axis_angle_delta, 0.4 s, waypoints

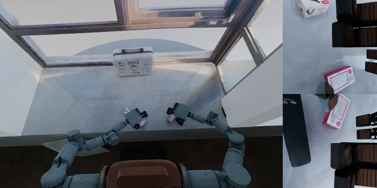R 450 -264 60, 6 0 -100, -79 -62 -5, 55, tips -73 -69 111, -84 -133 118, -62 -147 116, -14 -82 62, 5 -92 53. L 424 17 47, 6 1 -100, 82 -58 5, 83, tips -76 66 113, -92 160 115, -69 174 112, -12 83 62, 8 92 54. Camera 77 -5 1244, 44 0 -90, -3 -100 -2

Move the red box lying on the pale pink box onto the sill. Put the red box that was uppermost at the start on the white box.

right position: 0.0 -0.5 -0.6; rotation: 0.50 -0.02 0.87 0.3; gripper: 5.7; thumb: 0.0 0.0 0.0; index: 0.0 0.1 0.0; middle: 0.0 0.1 0.0; little: 0.0 0.0 0.0
left position: -0.3 -0.3 0.1; rotation: 0.62 -0.78 -0.11 0.3; gripper: 8.6; thumb: 0.0 0.1 -0.1; index: 0.0 0.0 0.0; middle: 0.0 0.0 0.0; ring: 0.0 0.0 -0.1; little: 0.0 0.0 0.0
